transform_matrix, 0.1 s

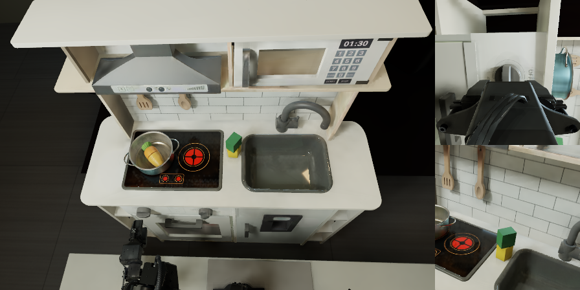R 197 264 3, 98 4 -18, 18 -1 98, 40. Camera 0 -1 797, 49 5 -87, -1 -100 -7
matrix: -0.039 0.184 0.982 0.197 0.999 -0.014 0.042 0.264 0.022 0.983 -0.183 0.003; gripper: 0.040

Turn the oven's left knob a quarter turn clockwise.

matrix: -0.038 0.172 0.984 0.181 0.999 0.017 0.036 0.261 -0.010 0.985 -0.172 0.024; gripper: 0.041
